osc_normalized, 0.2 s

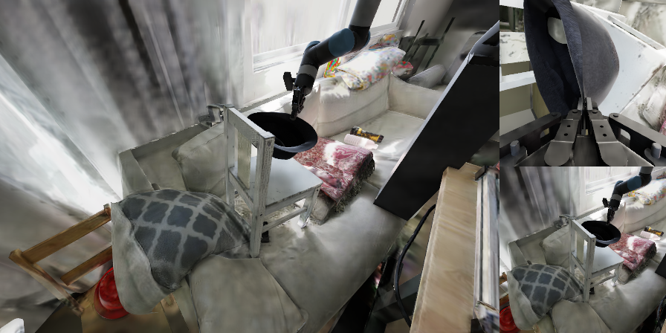R 456 229 470, -22 76 -61, 12 -60 -79, 2. Camera 123 820 822, 52 -51 -68, -74 -67 -6

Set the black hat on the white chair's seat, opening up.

[-0.012, 0.047, -0.088, 0.118, 0.210, 0.141, 1.00]
